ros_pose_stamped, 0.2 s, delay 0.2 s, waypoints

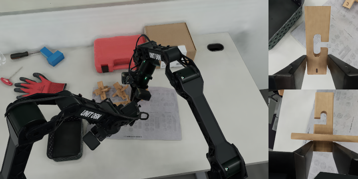R 367 -67 126, -45 42 -79, 89 12 -44, 28. L 248 54 140, 40 22 -89, 63 -77 9, 28. Camera -136 -28 949, 56 -5 -83, -9 -100 0
right_pose: {position: {x: 0.3670, y: -0.0675, z: 0.1259}, orientation: {x: -0.663, y: -0.675, z: 0.008, w: 0.323}}
right_gripper: {position: 0.0284}
left_pose: {position: {x: 0.2481, y: 0.0539, z: 0.1395}, orientation: {x: -0.913, y: -0.335, z: -0.231, w: 0.034}}
left_gripper: {position: 0.0283}

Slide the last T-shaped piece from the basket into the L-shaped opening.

right_pose: {position: {x: 0.3674, y: -0.0676, z: 0.1258}, orientation: {x: -0.664, y: -0.674, z: 0.006, w: 0.323}}
right_gripper: {position: 0.0000}
left_pose: {position: {x: 0.2536, y: 0.0032, z: 0.1495}, orientation: {x: -0.926, y: -0.204, z: -0.314, w: 0.043}}
left_gripper: {position: 0.0000}
